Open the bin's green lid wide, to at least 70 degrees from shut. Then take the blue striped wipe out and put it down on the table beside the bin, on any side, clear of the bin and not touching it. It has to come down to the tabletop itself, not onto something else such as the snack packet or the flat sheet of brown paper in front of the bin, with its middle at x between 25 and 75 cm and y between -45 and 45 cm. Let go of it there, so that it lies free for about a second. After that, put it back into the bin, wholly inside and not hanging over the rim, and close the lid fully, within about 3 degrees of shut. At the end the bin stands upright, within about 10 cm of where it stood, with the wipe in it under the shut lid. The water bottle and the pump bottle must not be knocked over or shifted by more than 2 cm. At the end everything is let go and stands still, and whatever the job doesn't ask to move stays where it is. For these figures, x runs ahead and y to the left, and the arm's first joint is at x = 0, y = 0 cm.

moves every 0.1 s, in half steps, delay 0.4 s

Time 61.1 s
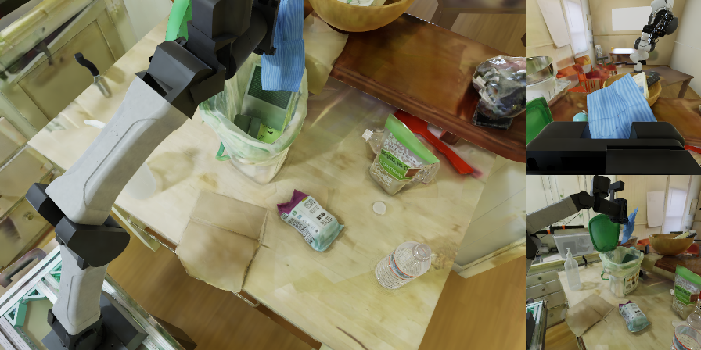C563 R503613383539519590591504459012

R508544520493498501490
R507536517
R506524510
R505510503
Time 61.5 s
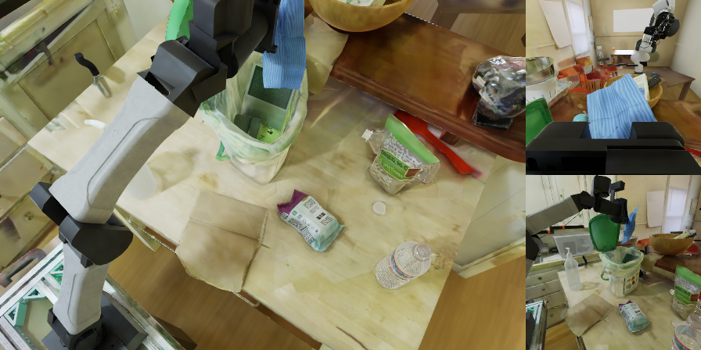C563 R504613384539518590592503460012

hold
R500492496
R499492497
R500490496
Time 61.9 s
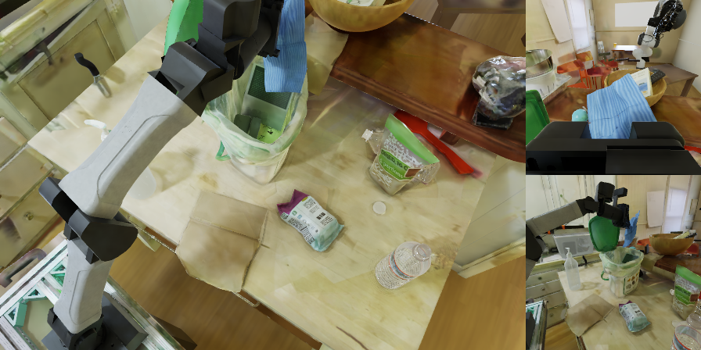C563 R504619387537521590592502461012

R498488495
R498488495
R498488495
R498490495
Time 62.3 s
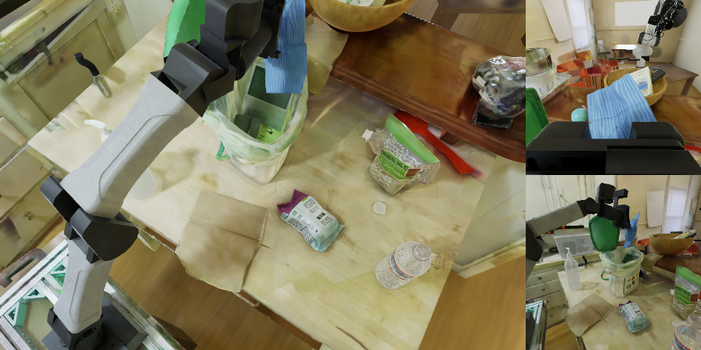C563 R505620387537522590592502461012

R498490495
R500490496
R498488495
R498486495
R498488495
R498488495
R498488495
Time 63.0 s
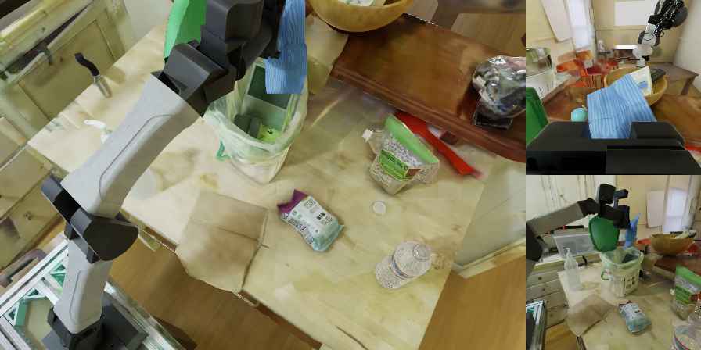C563 R505620387537522590592502461012

R497488496
R499492497
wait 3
R494520504497498507490
R490544506491498514490
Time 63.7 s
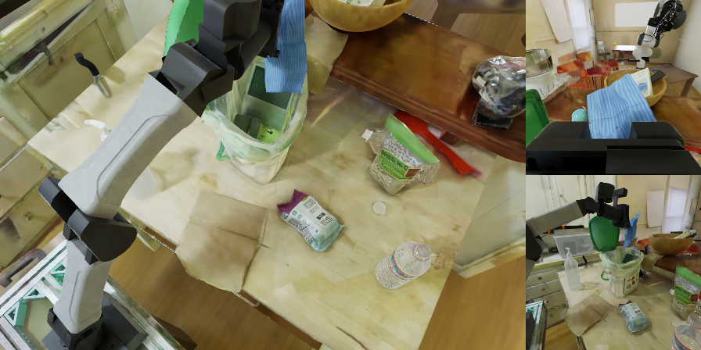C563 R505619387538521590592502461012

R486574511485498522490
R482602514480496528490
R482606514479496530490
R480626519475496534490
R476638522473494538490
R481634522475494534490
R483652523471494537490
R482662518469494541490
